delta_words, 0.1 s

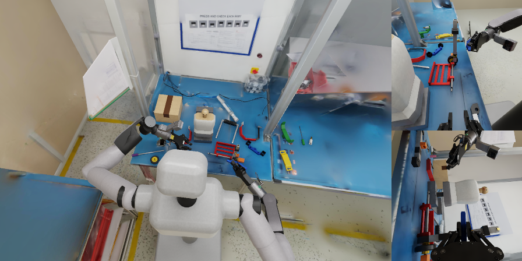R 209 1059 448, -60 -12 79, 13 -99 -5, 10. L -21 1067 551, 80 58 -15, -18 0 -98, 23. Camera 1173, 1 85 52, 100 -1 0

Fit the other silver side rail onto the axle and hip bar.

R left 49 down 9 away 21 tipnear 1 ccw 7 tipright 3 close 10 L right 0 tipaway 0 open 1
